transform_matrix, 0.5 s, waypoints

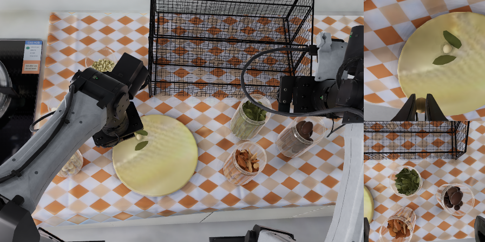R 277 -281 304, 46 -2 -89, -4 -100 0, 97. L 258 83 134, 4 -3 -100, 37 -93 5, 11. Camera -2 6 878, 37 -8 -93, -3 -100 7
right matrix: 0.886 -0.038 0.462 0.277 -0.035 -0.999 -0.015 -0.281 0.462 -0.003 -0.887 0.304; gripper: 0.097
left matrix: 0.926 0.374 0.044 0.258 0.376 -0.926 -0.034 0.083 0.028 0.048 -0.998 0.134; gripper: 0.011

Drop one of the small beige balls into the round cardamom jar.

right matrix: 0.886 -0.039 0.463 0.277 -0.036 -0.999 -0.016 -0.281 0.463 -0.003 -0.886 0.304; gripper: 0.098
left matrix: 0.939 0.341 0.042 0.237 0.342 -0.940 -0.007 0.223 0.037 0.021 -0.999 0.179; gripper: 0.005
